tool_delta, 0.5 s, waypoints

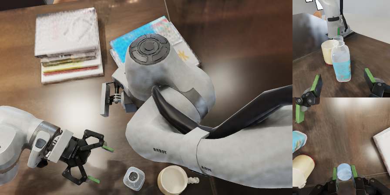R 5 671 231, 0 100 0, -10 0 100, 31. L -113 719 93, 89 26 -36, -38 0 -93, 88. Camera 848, 0 92 40, 100 0 0

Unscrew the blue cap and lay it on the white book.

R441672560500500525469 L499498502500500500500
